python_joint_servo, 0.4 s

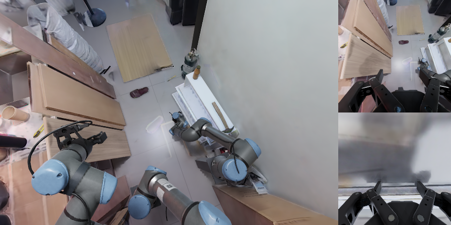R joints -67 -227 -18 -32 67 -72, 571 -282 6, 4 -40 -91, 99 11 0, 87. L joints -45 -54 -110 -84 71 41, 376 335 1185, 48 2 -88, 0 -100 -2, 87. Camera 188 39 1847, 26 -9 -96, -33 -94 0
right.servo_j([-1.165, -3.962, -0.319, -0.567, 1.177, -1.258])
right.gripper.move(0.087)
left.servo_j([-0.791, -0.945, -1.919, -1.466, 1.242, 0.712])
left.gripper.move(0.087)

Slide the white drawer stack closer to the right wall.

right.servo_j([-1.176, -3.963, -0.319, -0.562, 1.175, -1.268])
